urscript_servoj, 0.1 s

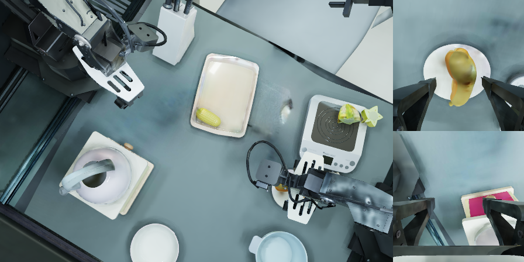R joints -5 -27 40 -9 79 -77, 54 -274 164, 14 -5 -99, 26 97 -1, 62. L joints 5 1 42 0 47 -6, 29 193 33, 0 0 -100, -98 -18 1, 61. Camera 135 -18 766, -16 -9 -98, -48 87 -1
servoj([-0.0942, -0.4770, 0.7004, -0.1515, 1.3744, -1.3501]) # right
rq_move(1) # right
servoj([0.0928, 0.0120, 0.7336, 0.0018, 0.8166, -0.1046]) # left
rq_move(4) # left

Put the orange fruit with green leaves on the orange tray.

servoj([-0.0866, -0.4746, 0.7047, -0.1436, 1.3749, -1.3457]) # right
rq_move(2) # right
servoj([0.0916, 0.0261, 0.7470, -0.0003, 0.7948, -0.1080]) # left
rq_move(2) # left
